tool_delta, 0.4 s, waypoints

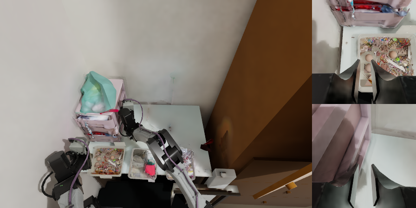R -190 792 640, -22 25 94, 97 10 20, 23. L -333 748 337, 3 47 88, 100 0 -3, 19. Camera 868, 0 74 67, 100 1 0

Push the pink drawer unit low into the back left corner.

R500503494499499500502 L501500500500500500501
